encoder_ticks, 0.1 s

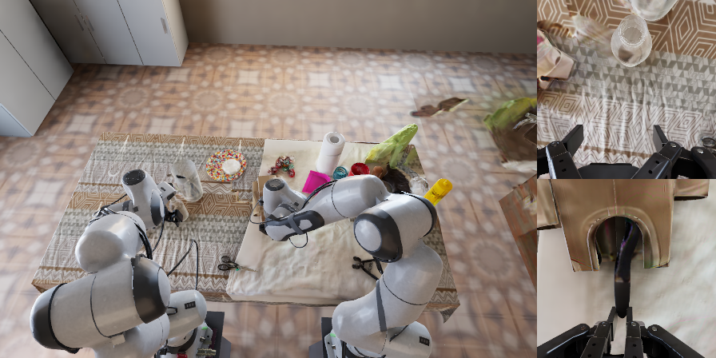R joints -13 26 46 -133 -25 141 47, 381 -10 33, -14 -3 -99, 9 -100 2, 15. L joints 20 -18 -2 -158 0 140 11, 358 423 147, 0 0 -100, 13 -99 0, 88. Camera -101 3 1229, 54 2 -84, 5 -100 1
1902,2347,2575,532,1761,3649,2585,15,2275,1844,2031,249,2046,3641,2171,88

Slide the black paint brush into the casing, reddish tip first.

1921,2418,2547,622,1753,3604,2548,0,2275,1844,2031,249,2046,3641,2171,88
